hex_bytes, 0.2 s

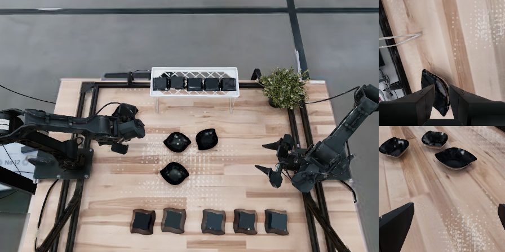R 262 934 300, -79 51 35, 41 0 91, 79. L -230 966 440, 13 79 59, -25 61 -75, 18. Camera 1049, 0 91 41, 100 0 0

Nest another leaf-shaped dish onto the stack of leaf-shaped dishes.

800800800800800800001A7E85678A85484F934C31
